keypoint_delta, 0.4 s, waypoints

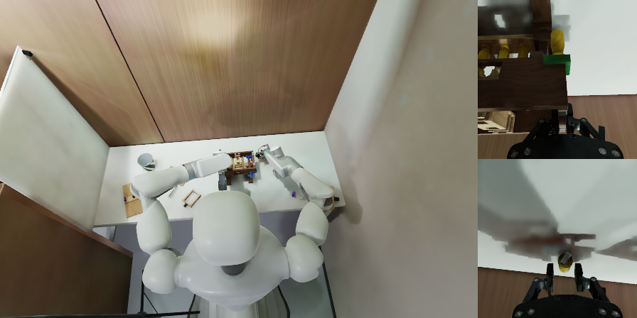R 95 1276 822, -30 78 55, -85 4 -52, 28. L -118 1158 690, -5 86 50, -100 -2 -6, 9. Camera 1298, -2 85 52, 100 3 0

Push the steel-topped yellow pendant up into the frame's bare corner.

R498506502476501485524499515 L500500500508500501491500500
